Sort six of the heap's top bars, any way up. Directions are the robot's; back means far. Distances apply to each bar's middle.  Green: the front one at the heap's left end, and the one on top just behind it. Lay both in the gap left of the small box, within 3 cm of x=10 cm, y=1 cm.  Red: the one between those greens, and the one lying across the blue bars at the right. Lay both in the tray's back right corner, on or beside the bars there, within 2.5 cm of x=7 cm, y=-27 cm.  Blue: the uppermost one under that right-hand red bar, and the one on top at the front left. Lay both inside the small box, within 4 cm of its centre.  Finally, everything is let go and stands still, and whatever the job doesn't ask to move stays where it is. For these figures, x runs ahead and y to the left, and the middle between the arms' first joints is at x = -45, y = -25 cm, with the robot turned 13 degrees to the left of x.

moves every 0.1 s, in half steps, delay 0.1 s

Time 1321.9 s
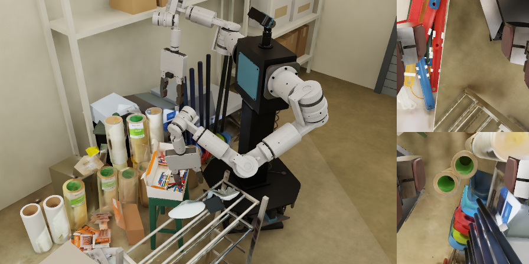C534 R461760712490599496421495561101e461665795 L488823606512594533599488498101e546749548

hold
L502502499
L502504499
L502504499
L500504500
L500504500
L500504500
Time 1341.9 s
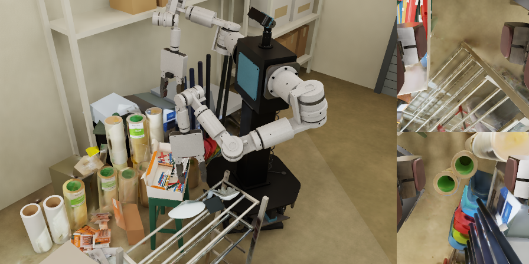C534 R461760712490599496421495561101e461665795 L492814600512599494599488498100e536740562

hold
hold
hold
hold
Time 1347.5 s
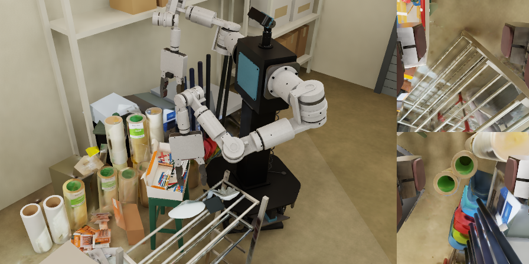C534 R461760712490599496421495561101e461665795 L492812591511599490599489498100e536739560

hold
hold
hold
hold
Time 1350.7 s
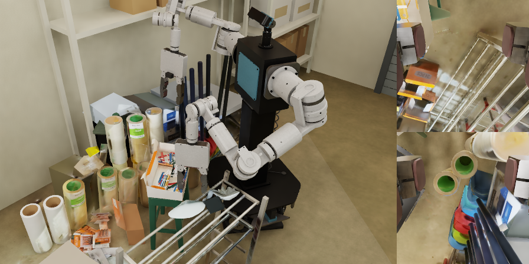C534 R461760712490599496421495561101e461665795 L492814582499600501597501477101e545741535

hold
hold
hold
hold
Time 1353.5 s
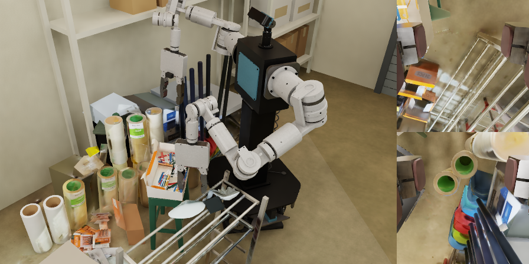C534 R461760712490599496421495561101e461665795 L492814582499600501597501477100e545741535

hold
hold
L500500500500540500471
L500500500500580500473
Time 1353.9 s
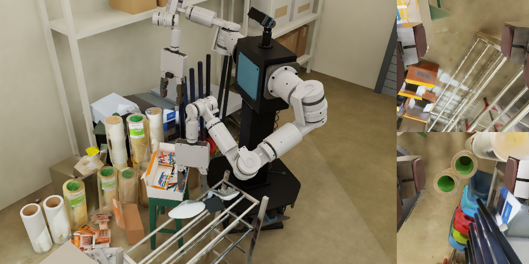C534 R461760712490599496421495561101e461665795 L492814583500600502596501471082e545741535

L498500496498590501505
L498500496498590501500
L498498496500590500500e496492495
L498498496500590500500e498500501
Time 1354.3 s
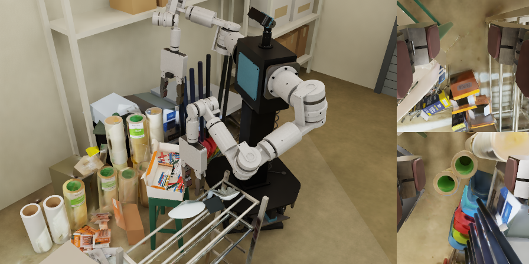C534 R461760712490599496421495561101e461665795 L492814583500600502556501417070e544736530

L501502502500590500500
L500502500500590500500
L498498496498550501500e498498501
L498498496498510501505e501510511
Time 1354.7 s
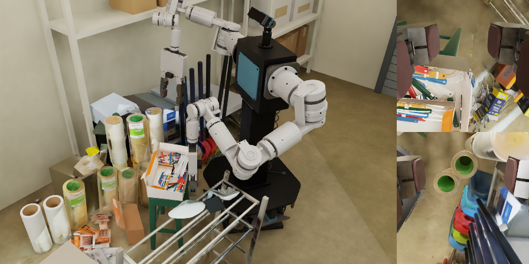C534 R461760712490599496421495561101e461665795 L492814583501600501496501400071e544734528

L504502503
hold
hold
hold
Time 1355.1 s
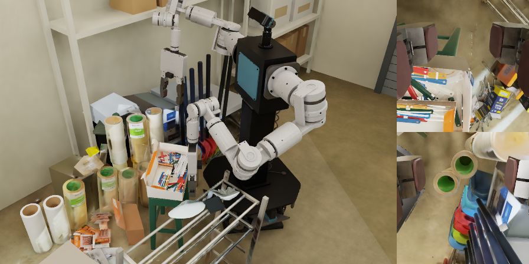C534 R461760712490599496421495561101e461665795 L492814582501600501494501400073e544735529

hold
hold
hold
hold
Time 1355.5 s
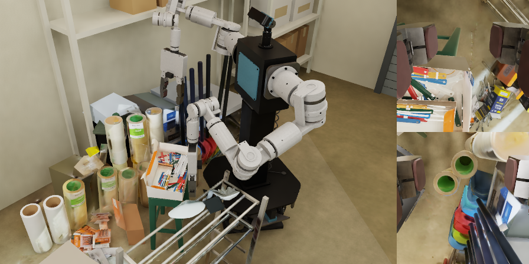C534 R461760712490599496421495561101e461665795 L492814582501600501494501400072e544735529

hold
hold
hold
hold
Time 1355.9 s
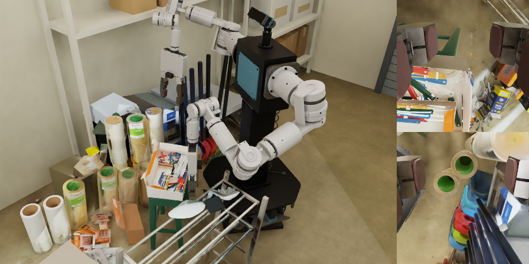C534 R461760712490599496421495561101e461665795 L492814582501600501494501400070e544735529

hold
hold
hold
hold
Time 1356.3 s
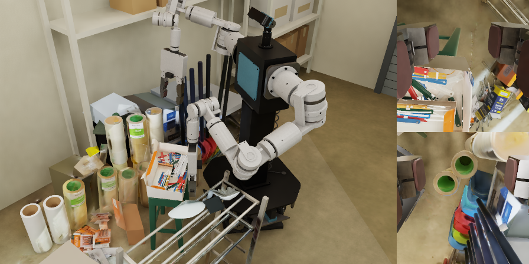C534 R461760712490599496421495561101e461665795 L492814582501600501494501400069e544735529

hold
hold
hold
hold
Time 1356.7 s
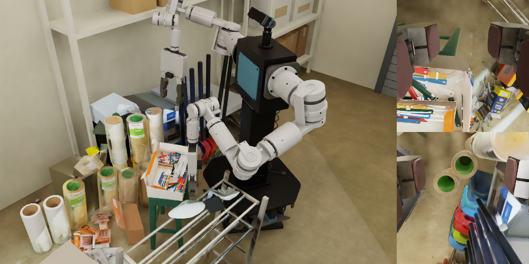C534 R461760712490599496421495561101e461665795 L492814582501600501494501400070e544735529

hold
hold
hold
hold
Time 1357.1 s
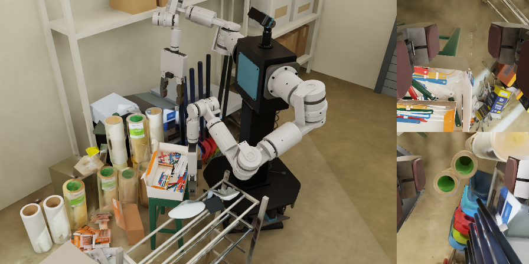C534 R461760712490599496421495561101e461665795 L492814582501600501494501400071e544735529

hold
hold
hold
hold
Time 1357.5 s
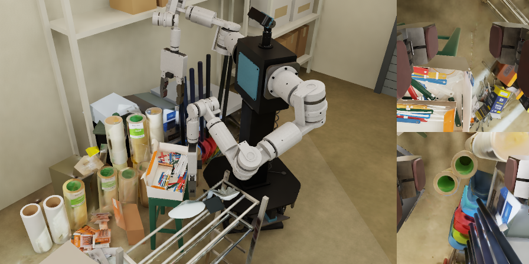C534 R461760712490599496421495561101e461665795 L492814582501600501494501400073e544735529

hold
hold
hold
hold
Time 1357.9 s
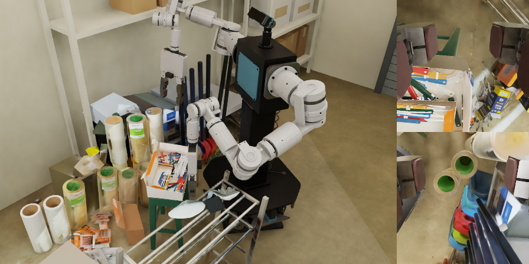C534 R461760712490599496421495561101e461665795 L492814582501600501494501400073e544735529

hold
hold
hold
hold
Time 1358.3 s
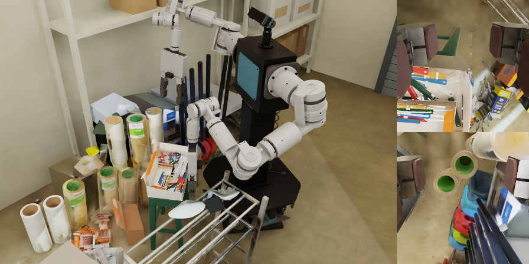C534 R461760712490599496421495561101e461665795 L492814582501600501494501400071e544735529

hold
hold
hold
hold
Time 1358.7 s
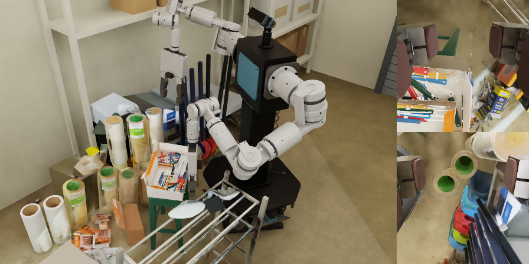C534 R461760712490599496421495561101e461665795 L492814582501600501494501400070e544735529

hold
hold
hold
hold
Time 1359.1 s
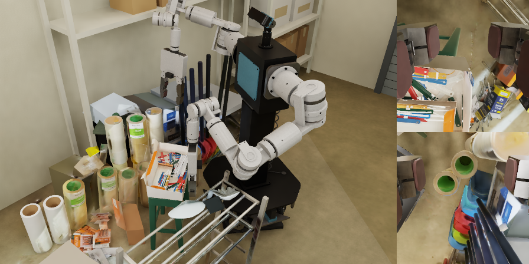C534 R461760712490599496421495561101e461665795 L492814582501600501494501400070e544735529

hold
hold
hold
hold
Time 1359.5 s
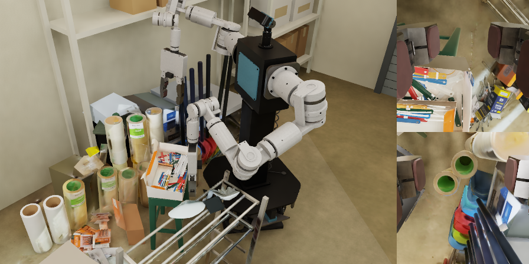C534 R461760712490599496421495561101e461665795 L492814582501600501494501400071e544735529

hold
hold
L482502500504500498500e496494500
L445510495512502497500e492484497
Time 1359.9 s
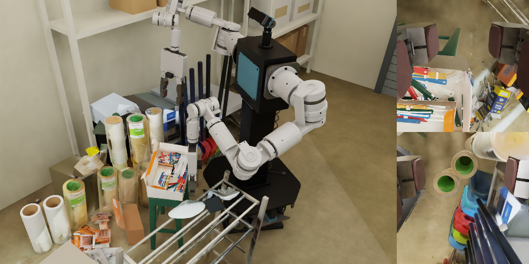C534 R461760712490599496421495561101e461665795 L492814583501600501494502400072e544735529

L414514485517500499500e490478493
L425510482513496500500e493482494
L467504487506498499500e496492497
L494500496
